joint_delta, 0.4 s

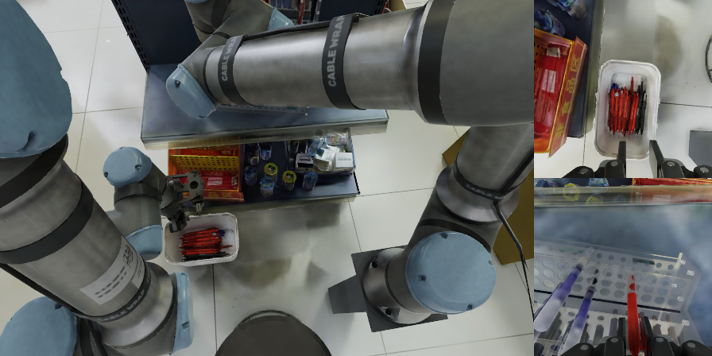R joints -43 -107 -107 -46 76 229, 548 -2 668, 30 -4 -95, 6 100 -2, 17. L joints -87 -107 -160 -2 85 90, 262 165 468, 2 -9 -100, -100 -6 -2, 24. Camera -21 -15 1250, 41 -6 -91, -15 -99 0

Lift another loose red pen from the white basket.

R508554503455508501507 L521353527583517540501
